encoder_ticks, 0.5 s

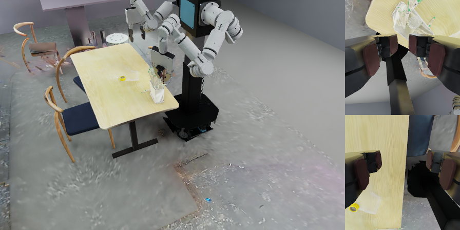R joints 152 -109 -63 -99 121 -142 -143, 353 -433 169, -1 0 -100, -100 -2 1, 101. L joints -140 -64 115 -105 -80 123 -94, 439 317 218, -15 -37 -92, 57 -79 23, 32. Camera 1020 1642 1186, -33 -66 -67, -90 44 0
3783,813,1329,923,3427,433,422,101,460,1317,3357,856,1135,3443,976,32

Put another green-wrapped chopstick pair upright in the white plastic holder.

3783,813,1329,923,3427,433,422,101,383,1315,3349,896,1084,3484,954,32
